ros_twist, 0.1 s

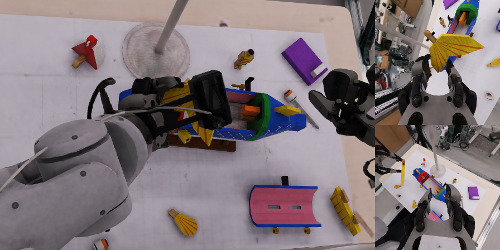R 353 -179 309, 65 55 -52, 62 -79 -5, 34. L 355 41 242, 55 -55 -63, -83 -33 -45, 36. Camera 147 199 852, 26 -28 -92, -8 -96 27

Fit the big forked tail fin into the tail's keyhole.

right_twist: {linear: {x: 0.009, y: 0.102, z: 0.018}, angular: {x: 0.09, y: -0.10, z: 0.10}}
right_gripper: {position: 0.033}
left_twist: {linear: {x: 0.039, y: 0.030, z: 0.063}, angular: {x: -0.29, y: -0.21, z: 0.01}}
left_gripper: {position: 0.000}
